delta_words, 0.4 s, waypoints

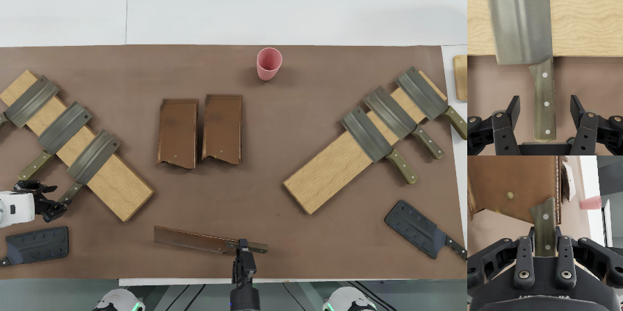R 20 746 -167, -4 52 85, 28 -81 51, 31. L -527 781 -31, 12 99 12, 74 -1 -68, 63. Camera 860, 0 99 12, 100 0 0

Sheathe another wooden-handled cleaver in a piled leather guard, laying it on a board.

R right 175 up 31 away 36 cw 20 tipright 2 close 31 L left 1 down 41 away 2 tipnear 1 tipleft 2 open 1
